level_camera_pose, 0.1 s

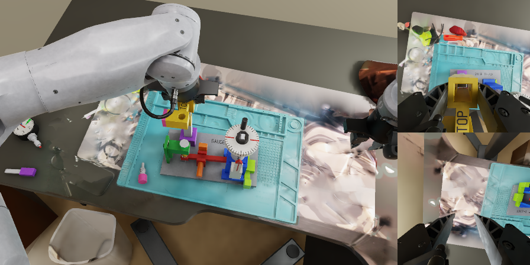R 360 621 302, 0 100 2, -100 0 10, 37. L -28 596 399, 3 97 24, 99 -1 -11, 37. Camera 790, 0 88 48, 100 0 0
R590655325500600502400500510037 L493649350503597524599499489037

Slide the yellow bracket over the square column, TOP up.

R590655325500600502400500510038 L493651350503597524599500490000
